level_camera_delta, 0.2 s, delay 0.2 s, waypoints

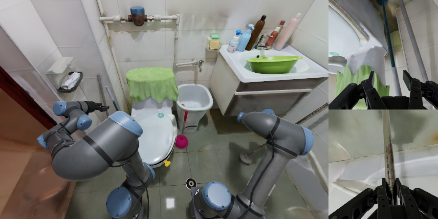R 920 995 574, 57 79 -21, 22 10 97, 23. L -428 715 673, 32 67 67, -90 0 43, 62. Camera 1369, 0 74 67, 100 0 0

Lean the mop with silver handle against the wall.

R499503499500500500539 L500500500501500500501
